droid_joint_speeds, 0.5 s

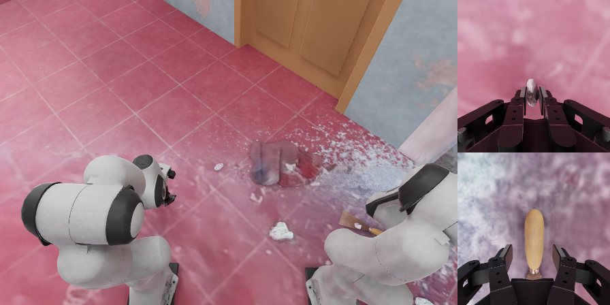R joints -51 1 1 -170 -1 172 22, 206 -590 54, 1 -2 -100, -90 44 -2, 52. L joints 16 -10 -22 -173 -15 162 -19, 300 334 79, -2 -2 -100, -28 -96 2, 16. Camera -146 27 1191, 53 3 -85, 3 -100 -1

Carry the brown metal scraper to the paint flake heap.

[-0.01, 0.00, 0.00, 0.01, -0.01, -0.01, 0.00, 0.39, 0.01, -0.01, -0.01, 0.00, 0.00, -0.02, 0.01, 1.00]
